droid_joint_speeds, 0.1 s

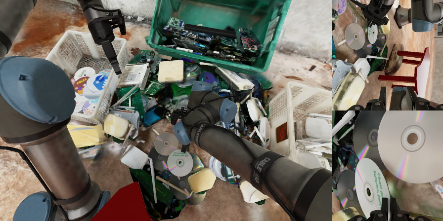R joints -43 -117 -105 -76 121 -45, 312 -43 44, -64 8 -76, 75 -9 -65, 6. L joints -78 -123 -57 -149 71 78, 493 259 325, -72 -51 -47, -38 -26 88, 30. Camera 154 11 773, 42 8 -90, 19 -98 0

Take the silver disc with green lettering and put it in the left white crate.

[-0.02, 0.07, 0.08, -0.16, -0.01, -0.02, 1.00, 0.00, 0.00, 0.00, 0.00, 0.00, 0.00, 0.65]
